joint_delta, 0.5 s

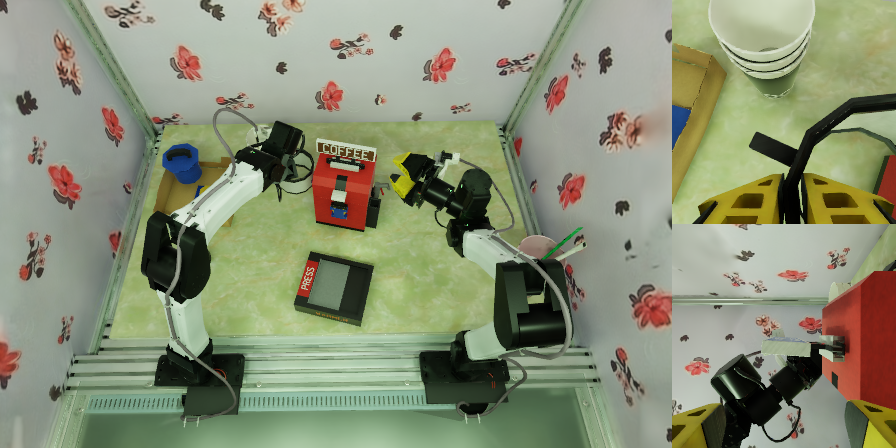R joints 3 84 40 45 -49 89, 387 -152 265, 61 80 1, 2 0 -100, 60. L joints -27 110 94 -40 -24 -33, 466 138 176, 63 13 -76, 22 -98 1, 10. Camera -158 -15 985, 49 0 -87, -1 -100 -1

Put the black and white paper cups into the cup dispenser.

R500500500500500500501 L499499500502500500518
